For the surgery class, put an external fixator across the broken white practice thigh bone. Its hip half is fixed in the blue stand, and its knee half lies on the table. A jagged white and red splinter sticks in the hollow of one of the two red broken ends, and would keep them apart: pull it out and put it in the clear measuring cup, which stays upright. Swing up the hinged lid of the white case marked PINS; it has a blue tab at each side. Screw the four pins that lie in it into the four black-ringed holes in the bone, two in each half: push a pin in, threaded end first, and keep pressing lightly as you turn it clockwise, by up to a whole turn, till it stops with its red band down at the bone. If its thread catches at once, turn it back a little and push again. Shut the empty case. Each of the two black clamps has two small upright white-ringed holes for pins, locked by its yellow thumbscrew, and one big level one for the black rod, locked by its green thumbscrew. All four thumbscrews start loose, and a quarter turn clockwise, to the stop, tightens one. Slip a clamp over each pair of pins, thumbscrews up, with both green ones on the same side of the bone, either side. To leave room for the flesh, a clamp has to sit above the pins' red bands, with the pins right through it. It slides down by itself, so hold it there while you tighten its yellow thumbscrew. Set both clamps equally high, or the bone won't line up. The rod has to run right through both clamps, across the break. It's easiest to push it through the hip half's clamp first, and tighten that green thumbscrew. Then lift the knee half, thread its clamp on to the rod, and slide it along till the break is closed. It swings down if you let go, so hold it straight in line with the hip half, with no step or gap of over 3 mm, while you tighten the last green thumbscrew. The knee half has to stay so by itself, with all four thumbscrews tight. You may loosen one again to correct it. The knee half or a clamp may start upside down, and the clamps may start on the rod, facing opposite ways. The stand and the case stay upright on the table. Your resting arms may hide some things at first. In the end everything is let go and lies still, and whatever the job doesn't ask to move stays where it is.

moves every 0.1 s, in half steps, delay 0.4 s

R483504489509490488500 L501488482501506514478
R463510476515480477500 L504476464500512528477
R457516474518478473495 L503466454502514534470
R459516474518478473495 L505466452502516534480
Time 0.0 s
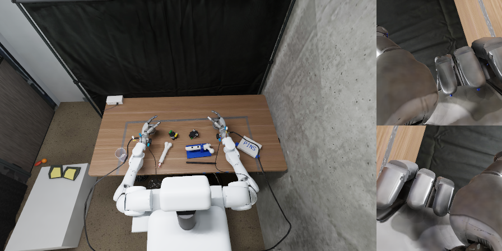C557 R535804469410490543466453419095e580784329 L439804460591489541469547582095e404781317

R457514474518476473495 L507468452500516536479
R459514474518476473500 L507468454500514536488
R459512476518478473500 L507466454502514534495
R459512476518478473500 L507470454502514534500
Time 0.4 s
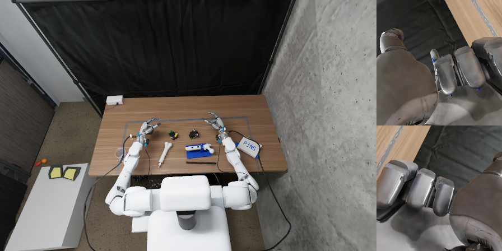C557 R527805464404502529472469409091e580783332 L440799452594509532467540586049e395776312

R457512476518476473495 L505470454500514536500
R457512476518476473495 L504468456500514536500
R457510476520476473500 L506468456502514536500
R455508475520476473500 L507470454502514536500
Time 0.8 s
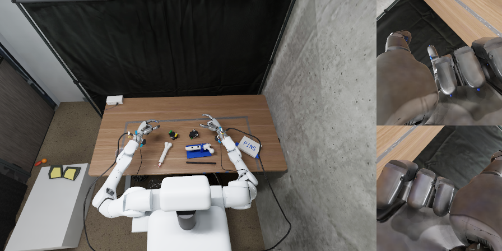C557 R518808458403518514484486402088e579780337 L441793444592532523467531589036e383765307

R457508476518478473495 L507470454500512536500
R457506476517478475495 L506470456500512538500
R457506476519476475495 L508470456502512536500e485456481
R455506475520476473500 L508470456502512536500e493474478
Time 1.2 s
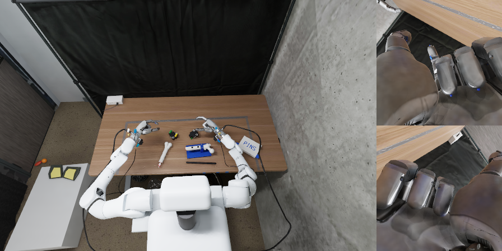C557 R508811451408538499502502400082e578776344 L441787434581556515468522592036e374750303

R455504477520476473500 L508468456502512534500
R455502475519476475500 L508464458502512536500
R453502475519476475495 L506468456502512536500e497486484
R453502473520476473495 L508468456504512534500e501506484
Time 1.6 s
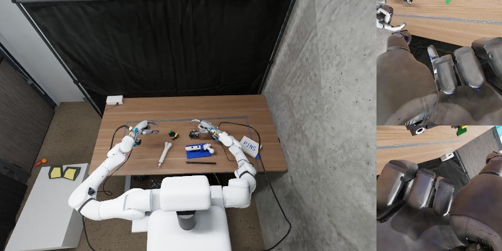C557 R500814446416554492517511402075e577773349 L442783427567573510470514594036e371740301

R453502473520476473500 L510464457504512532500
R453502473519476475500 L510464457504512534500
R454504471519476475495 L507478474503506520500
R452506471520476473495 L507490490502502506500e504524500
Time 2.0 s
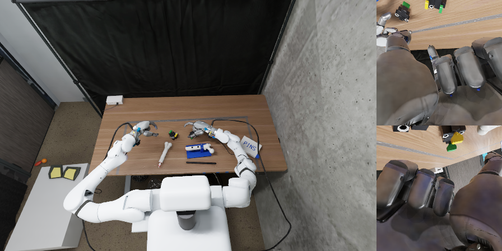C557 R492816441430570487536519409070e577770353 L442777419547588506476506597036e370735298

R450504471520474473500 Le506538500
R450504471520474473500 L506498500
R448502471519476475495 L504498500
R448502469519476475495
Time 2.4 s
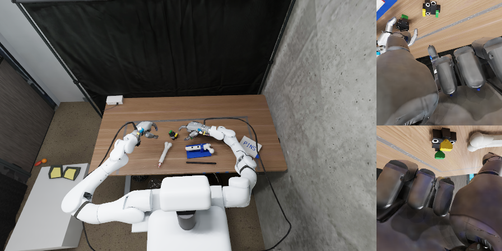C557 R482819434449585487557521420065e577767356 L443773413533594506480501598036e370735297

R448504469519474475500 Le508534500
R448502469519474475500 Le510540503
R448502469520474473495 L504498500
R448504469520474473495
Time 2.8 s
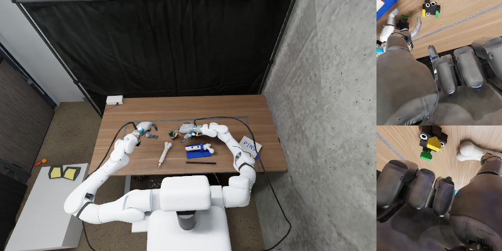C557 R474821429466594491571519432060e574764360 L444773413533594506480501598036e370738297

R450502471519476477495
R457502476515480481500 Le508530502
R467502480513484485500 Le510534503
R481502489507492490500 L506498498
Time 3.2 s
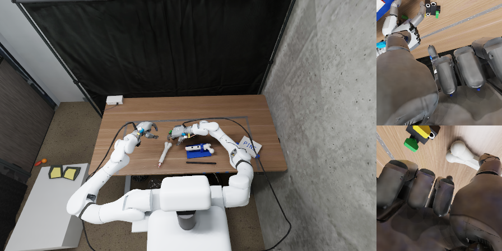C557 R465823424486599500585512448054e569762364 L444772413533594506480501598036e371742297

R485500489504494492500 L502498500
R484502491507492490500
R481502489506490492500
R483500489506492492500 Le508522502
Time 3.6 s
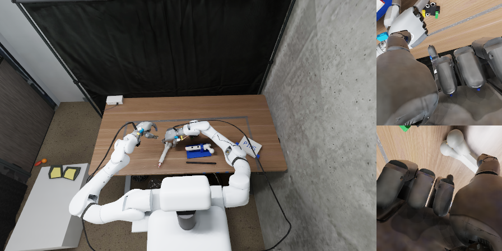C557 R459824420496600507591506458052e563760367 L444772413533594506480501598036e372745297

R488504491506494492500 Le508522502
R486504491506494492500
R486502491504494492500
R490500495502496496500
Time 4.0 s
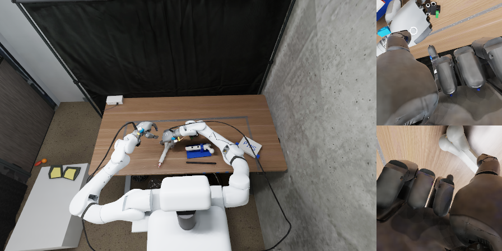C557 R457824418502599511593503463052e560759368 L443773413533594506480501598036e372746297

hold
hold
hold
hold
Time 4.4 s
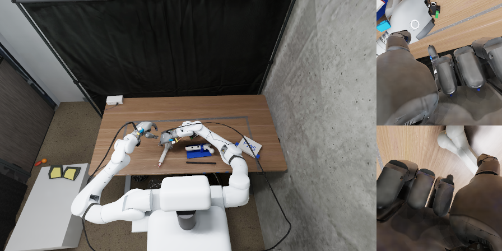C557 R454824417505599514594500466052e558758369 L444772413533594506480501598036e373748297

hold
hold
hold
R496520506
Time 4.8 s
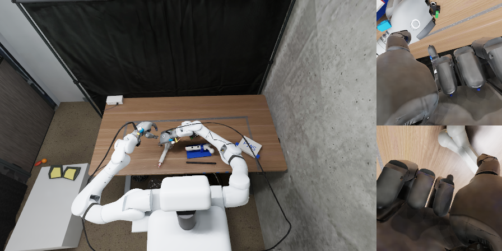C557 R454825417505599514594500466051e556758369 L444772413533594506480501598036e373748297

R489542511500498500500
R491552510
R494544506
R496530504498498498500
R498524502
R498522502
R500522500
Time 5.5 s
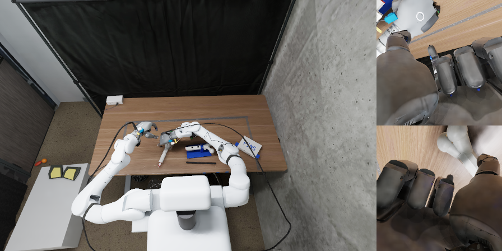C557 R453833419505599515594500467051e552757369 L444772413533594506480501598036e373748297

R500512498
R500510500
R500514500
R500518498
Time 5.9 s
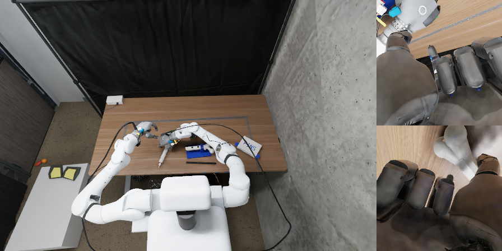C557 R452837419506599514595499468051e549757370 L444772413533594506480501598036e373748297

R498516498
R498512498
R500508498500500500460
R500504500500500500460
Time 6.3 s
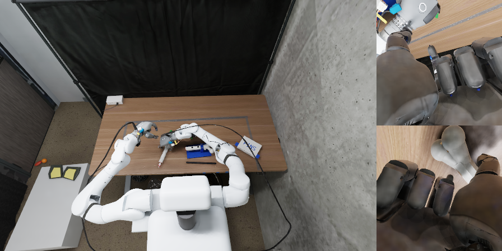C557 R453839420506599514595499468051e548757369 L444772413533594506480501598036e373748297

R500502498500500500477
R500502498500500500477
R500502498500500500477
hold
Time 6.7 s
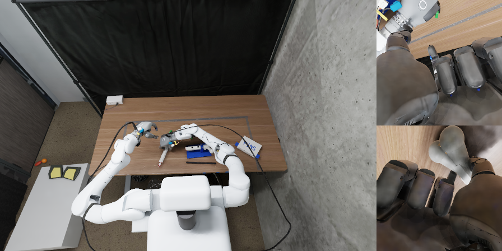C557 R452841419506599514595499468026e548757369 L444772413533594506480501598036e373748297

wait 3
R500474500
R500448500
R500428504498506506490
R500424508495512512490
R510442507493518514490
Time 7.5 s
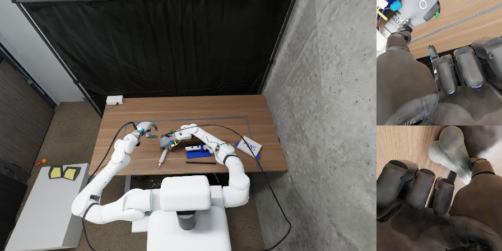C557 R453841419507599514595498468026e549757369 L444772413533594506480501598036e373748297

R514458505491522514490
R516466501489526515490
R518466501487528517490
R520468501485530519490
